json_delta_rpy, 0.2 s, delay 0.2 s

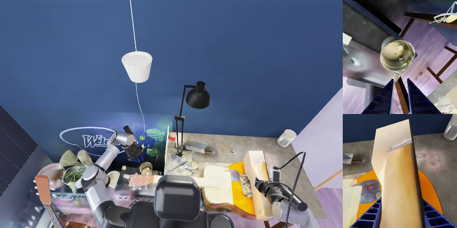R 274 -490 246, 79 -7 -60, -10 -99 -2, 54. L 458 218 21, 2 -27 -96, 58 -78 23, 24. Camera -128 0 1157, 68 2 -73, 5 -100 3

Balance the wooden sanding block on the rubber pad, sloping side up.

{"right": {"position": {"x": 0.7, "y": 4.1, "z": -7.2}, "grip": 0.12}, "left": {"grip": 0.22}}
